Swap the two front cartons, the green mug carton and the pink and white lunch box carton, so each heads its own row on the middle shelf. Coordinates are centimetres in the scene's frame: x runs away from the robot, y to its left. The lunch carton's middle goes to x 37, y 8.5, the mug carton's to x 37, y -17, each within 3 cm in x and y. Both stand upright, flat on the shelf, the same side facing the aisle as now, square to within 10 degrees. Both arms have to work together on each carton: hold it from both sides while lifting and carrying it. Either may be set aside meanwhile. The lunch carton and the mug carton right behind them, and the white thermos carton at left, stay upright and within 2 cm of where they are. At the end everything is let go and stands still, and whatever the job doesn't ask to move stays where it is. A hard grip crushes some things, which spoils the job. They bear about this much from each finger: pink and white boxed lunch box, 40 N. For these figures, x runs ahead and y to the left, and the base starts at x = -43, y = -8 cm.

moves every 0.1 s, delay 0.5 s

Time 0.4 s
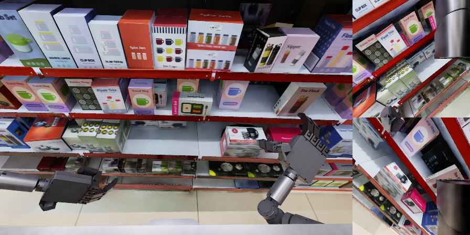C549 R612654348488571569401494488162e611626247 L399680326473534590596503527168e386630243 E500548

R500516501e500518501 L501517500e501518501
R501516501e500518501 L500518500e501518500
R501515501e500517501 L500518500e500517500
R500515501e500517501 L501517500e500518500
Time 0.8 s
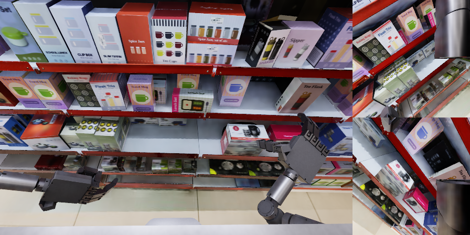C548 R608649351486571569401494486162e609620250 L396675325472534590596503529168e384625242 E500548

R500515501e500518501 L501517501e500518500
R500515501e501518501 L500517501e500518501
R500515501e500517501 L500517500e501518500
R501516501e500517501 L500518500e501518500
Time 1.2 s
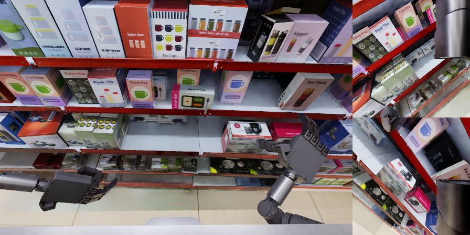C548 R611655353486571569401495486162e612627251 L398681326472534590596503529168e387631243 E500548

R500516501e500517501 L501518500e501518500
R500515501e500518501 L501517500e500518500
R500515501e501518500 L500517500e500518500
R500515501e501518501 L500518500e500518500
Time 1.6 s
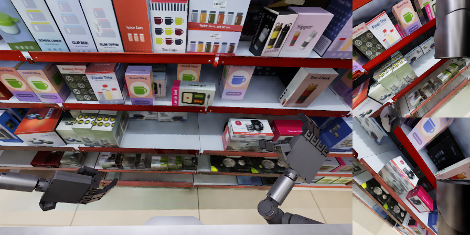C548 R611654353486571569401494486162e612625252 L398680325471534589596503529168e387629243 E500548

R501515501e500517501 L501518501e501518500
R501516501e500517501 L501517500e501517500
R500516501e500517501 L500517500e500518500
R500515501e500518501 L500518500e500518500
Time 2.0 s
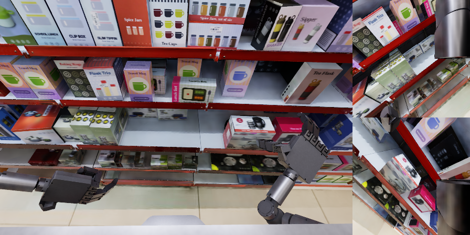C548 R611653351486571569401495486162e612625249 L398680324472534590596503529168e387629241 E500548

R500515501e501518500 L500518500e501518500
R500515501e500517501 L501517500e501518501
R501516501e500517501 L501517501e500517500
R500516501e500517501 L500517501e500518500
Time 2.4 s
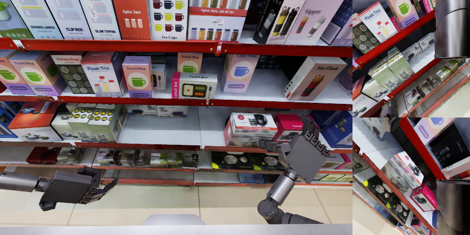C548 R610653358486571569401494486162e611624256 L397679331472534590596503529168e386628248 E500548

R500515501e501518500 L500517500e501518500
R500515501e501518500 L501518500e501518500
R501515501e501517501 L501518500e500518500
R501515501e501517501 L500517500e500517500
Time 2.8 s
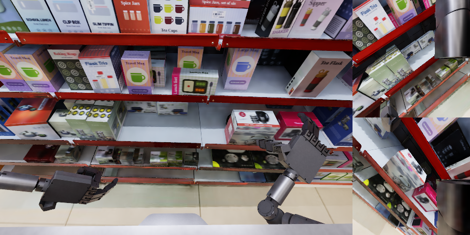C549 R612650354487571569401495486162e613621252 L400676327472534590596503529168e388626245 E500548

R500516501e500517501 L500517500e500517500
R500516501e500518501 L501518500e501518500
R501515501e501518500 L500518500e501518500
R501509501e501512500 L500511500e500512500
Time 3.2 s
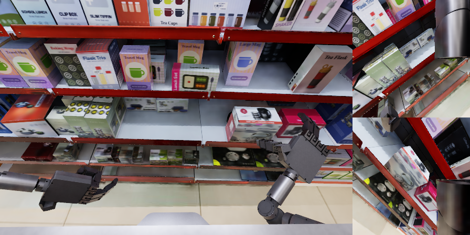C548 R612653353486571569401494486162e613625252 L400680325471534589595503529168e388629242 E500548

R500503501e500505501 L501505500e500505500
R500501501e501503501 L501503500e500503501
R501501501e502504500 L500503501e500504501
R500500501e502505500 L500502501e500505501
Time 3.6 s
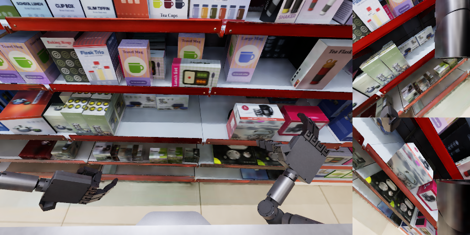C548 R610652352487571569401495486162e611622250 L398678325472534590596503529168e385626243 E500548

R499500501e503506500 L500502500e500506500
R500501501e501505500 L500503500e500505500
R501501501e501504500 L501503500e501504500
R501501501e502504500 L501503500e501505501
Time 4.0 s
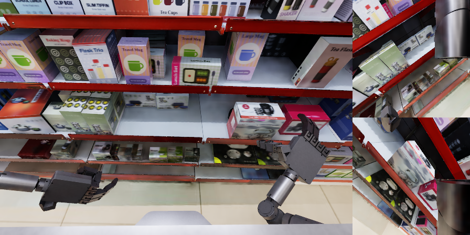C549 R610653351487571569401495487162e609624250 L397679326472534590596503528168e384628244 E500548

R500500501e503505500 L500502500e500506501
R500501501e502504500 L500503501e500504500
R500501501e501503501 L501503501e500504500
R500500501e502504500 L501503500e500505500
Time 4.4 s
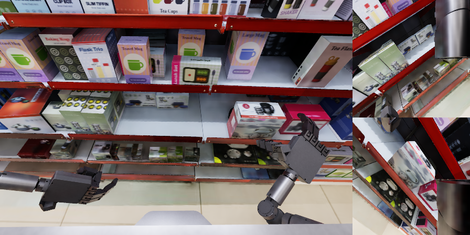C549 R610653351487571569401495487162e609624250 L397678326473534590596504528168e384628244 E500548

R501500501e503505499 L500502500e500506500
R501501501e502504500 L500503500e500504501
Re501502501 Le500502500
Re502502500 Le500502501
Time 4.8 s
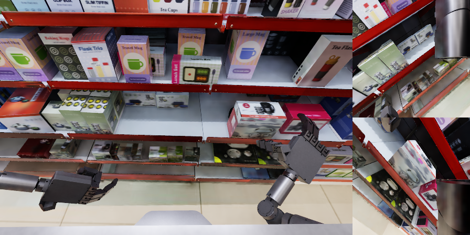C548 R607652355486571569401494486162e607623253 L394678328472534589596504529168e383627245 E500548

Re502502500 Le500502501
R500498501e502502500 Le500502501
Re502502500 Le500502501
hold
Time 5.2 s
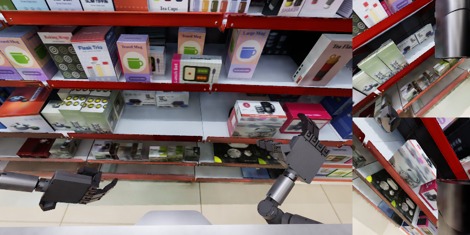C548 R607652355486571569401494486162e607623253 L394678328471534590596504529168e383627245 E500548

hold
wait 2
R497500499500500503500 L505494508503504502500
R494499498499500506500 L510488516506507505500
R491498497499500508500 L514484522508510507500
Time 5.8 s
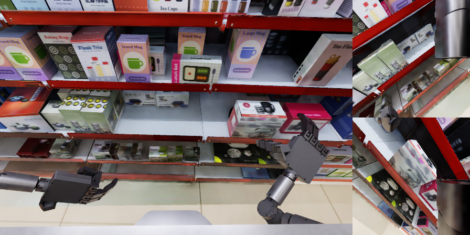C548 R607652355486571569401494486162e608623253 L394678328471534590596504529168e383627246 E500548

R489498496499501510500 L517480525509512509500
R484498496498500512500 L519475527511513510500
R481497495498499513500 L521471529513515511500
R476496495498498514500 L523467529514516514500
R472495496497497515500 L524463530516517515500
R467492497497496517500 L525459530518518516500
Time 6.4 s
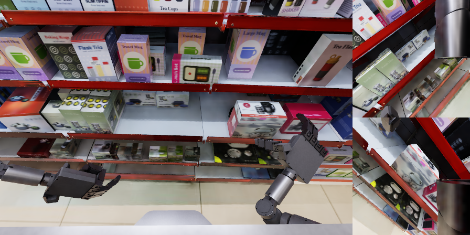C548 R604650354479570569402483487162e608623251 L400672336482523596598511516168e382626250 E500548

R462490498497495518500 L526456528519518517500
R456487500497493518500 L527452525521518518500
R452484501497491519500 L528450523522519520500
R446479503497490519500 L528449518523519521500
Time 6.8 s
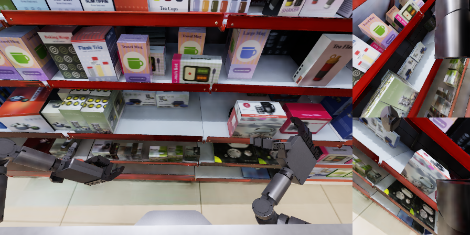C548 R591648352459565564410459485162e606624248 L411655350508497600594533494168e381622260 E500548

R443476505498489518500 L527449514523518520500
R439471506498487518500 L526450509523517521500
R438467507498486518500 L525451506524517521500
R437463507499485518500 L524454501523516521500
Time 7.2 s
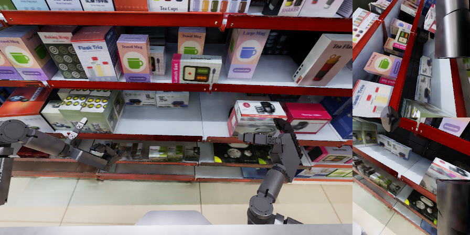C548 R574643352439556556424438479162e602624247 L421638360536476590580558484168e380617269 E500548

R437460506500484516500 L522457497523515521500
R440457505500484515500 L521460493522514519500
R442456504500483514500 L519464491521513518500
R447455501501484513500e493489530 L516469489519512518500
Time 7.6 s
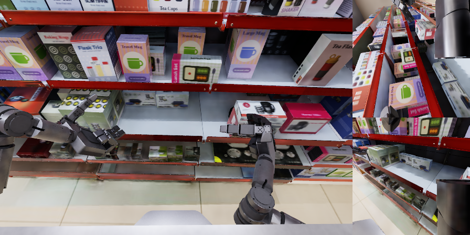C548 R545629354414535537453417469162e593623251 L434613365571465561548587494168e378610278 E500548

R451457499502484512500e497487532 L514473488518511517500e485481510
R456457498503485510500 L512477487517510515500e483481508
R462461496502487509500 L509481487515509514500
R467465494501487508500e500487525 L508485488512508512500
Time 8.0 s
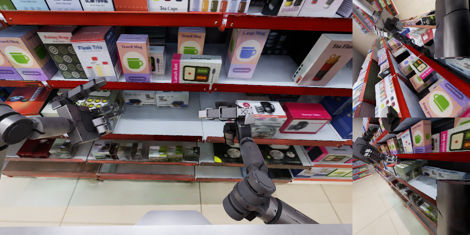C548 R521614355403517516478410462162e586620258 L442598363589472536524596514168e374604282 E500548

R472468493502489507500e505486526 L506487489511506511500
R479474494502491505500 L505490490510505509500e490484505
R483479494501492504500 L504492491508504508500e489483505
R491488497501496502500 L502497496504502505500
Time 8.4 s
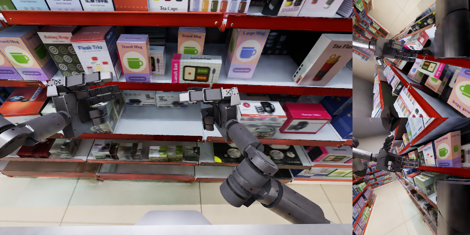C548 R500594353400499491505409458162e584615270 L448587357598491515503593538168e368597285 E500548

R498497499e505497507
Re506498505
hold
hold
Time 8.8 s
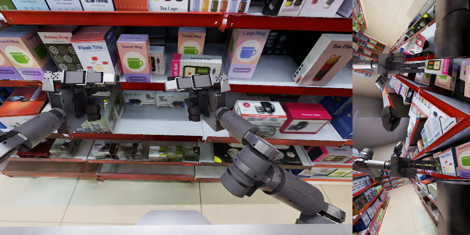C548 R492584351403492479517411458162e583611276 L450583353600502507495587549168e366593286 E500548

B505501500
B509503500
B514505500
B517507500
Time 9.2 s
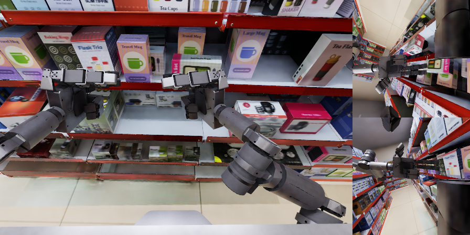C548 R491583350403492477518411458162e584609278 L450582353600503507494586551168e365592287 E500548

B518507500
B518508500
B518507500
B518508500
B518508500
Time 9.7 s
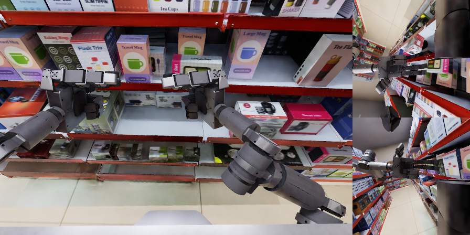C548 R490582352403492477518411458162e583609279 L450582354600503507494586551168e364592288 E500548

B518508501
B518508501
B518507500
B518507500
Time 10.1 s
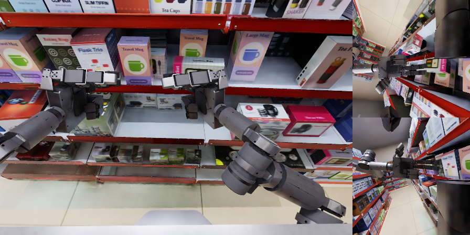C548 R494580350403492478517411458162e587607277 L453580352600503506494586551168e368589287 E500548

B518507500
B518508500
B518508501
B518508501
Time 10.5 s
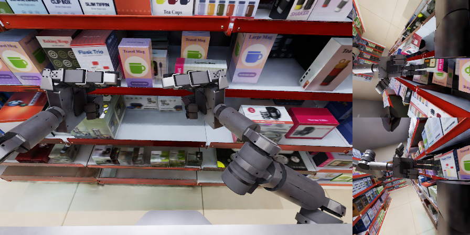C549 R492584348403492476518411458162e586611276 L451583349600503508494586550168e367593282 E500548

B518508500
B518507500
B517507500
B517507500
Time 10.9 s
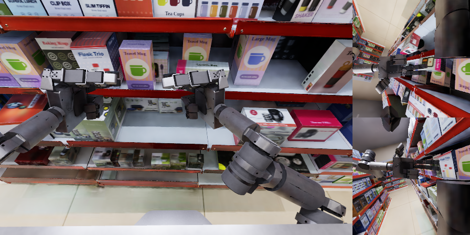C549 R494584348403492477517411458162e587611276 L453584351600503507494586551168e368593285 E500548

B517508500
B518508501
B518508501
B518508501
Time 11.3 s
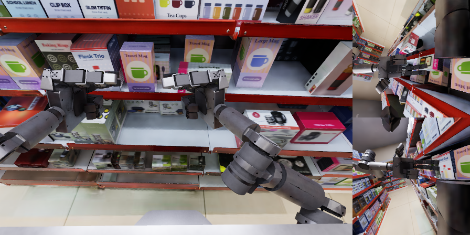C549 R491581348403492477518411458162e584608275 L451581350600503507494586551168e365590284 E500548

B518508501
B518507501
B518507500
B518507500
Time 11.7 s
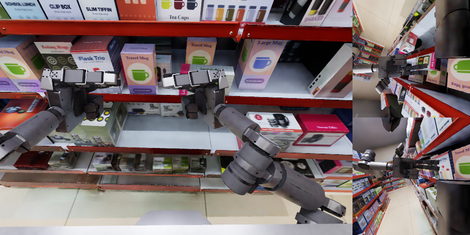C548 R493580351403492477518411458162e586607279 L453579353600503507494586551168e367589288 E500548

B518508500
B518508501
B518508501
B518508501
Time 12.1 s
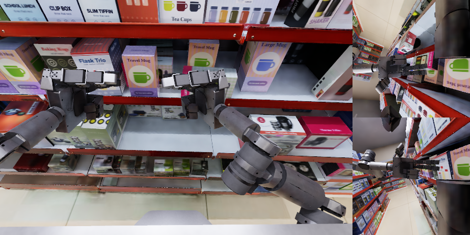C549 R493581349403492477518411458162e586608277 L452580352600503507494586551168e367590285 E500548

B518508501
B518507500
B513506500
B509504500
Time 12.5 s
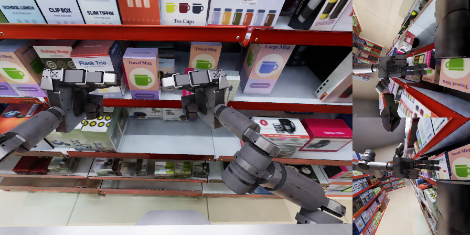C548 R494582350403492477518411458162e587609277 L453582352600503507494586551168e368592285 E500548

B505502500
hold
hold
hold
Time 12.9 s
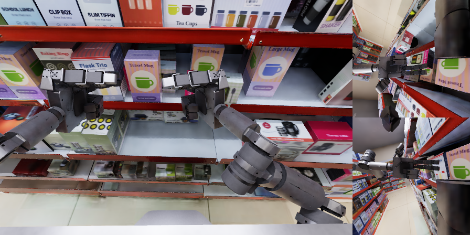C547 R494582352403492477518411458162e587609279 L453581354600503507494586551168e368591288 E500548

hold
R500501503 L500500502
R501501506500499501500 L501501504
R501501513 L503501508
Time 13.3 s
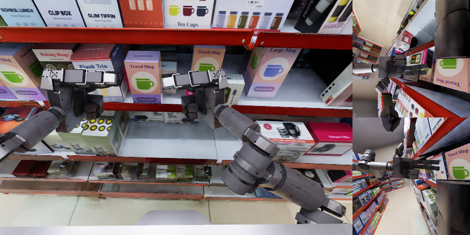C549 R496581349403492477518411458162e589608276 L455581351600503507494586551168e370591285 E500548

R500501518e509489516 L504501512e499491505
R500500519e510487518 L503501513e499489506
R501501521 L503500513
R501501519 L503501512
R501501516 L503501511
R500500516 L502500513
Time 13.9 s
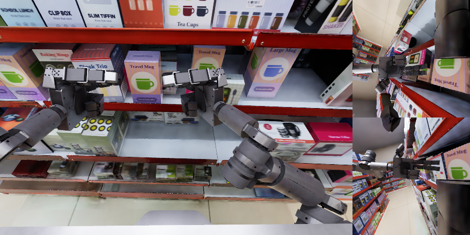C549 R496581354403490476519411459162e590606279 L456582355600503508494586550168e370590286 E500548

R500500516e505488512 L501500515
R496501513e502488511 L503500513
R491501510 L505500511e505497504
R489500504 L506500507
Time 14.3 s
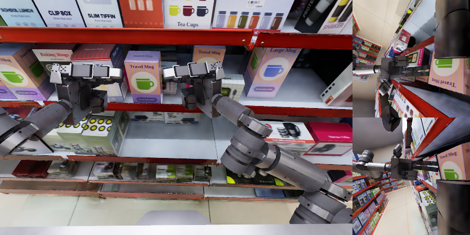C549 R496582363403491476518411458162e592601285 L457582361600503507494586550168e371588287 E500548

R489500501 L506500504
R493500500 L504500501
R498501500
hold
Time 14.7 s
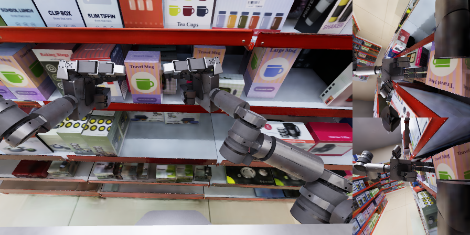C549 R495583368403491477518411458162e592598287 L458582366600503507493586550168e373588288 E500548

hold
hold
R496500498 L504500498
R492500496 L508500496
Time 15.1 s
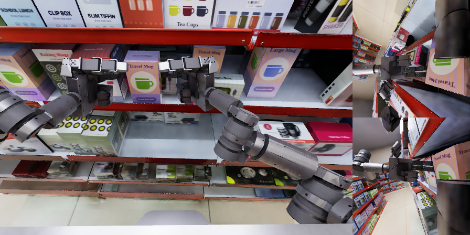C549 R492582368403491477518411458162e589597288 L459582367600503508494586550168e375588289 E500548

R489500494 L511500494
R487500494 L513500494
R492494496 L509494496
R497488498e501490508 L504487498
R498479499e502486511 L501478499
R499472499 L501472499
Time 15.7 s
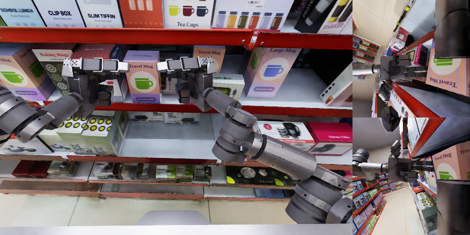C549 R490582368403490478518411458162e588596288 L461582366600503509493586550168e377588290 E500548

R499477499 L501477500e508496505
R499484499 L501483500e508502502
R499492499 L501491499
R499498499 L501498499
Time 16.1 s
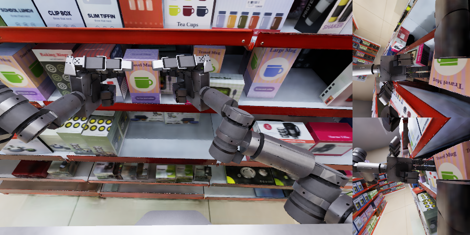C549 R488578367403491479517411459162e587593289 L463578365600504509492587549168e380586292 E500548

hold
hold
R501499494 L502500494
R503499489 L504500489
